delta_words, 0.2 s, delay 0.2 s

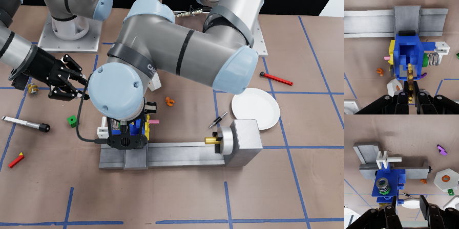R -213 586 403, 68 74 -3, 1 3 100, 43. L -77 570 328, -4 91 41, -100 -2 -4, 10. Camera 792, 5 87 49, 100 -5 0

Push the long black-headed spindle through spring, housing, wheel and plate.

R left 28 down 22 near 4 tipaway 1 cw 2 tipleft 3 open 1 L down 16 near 3 tipaway 1 tipright 1 close 10
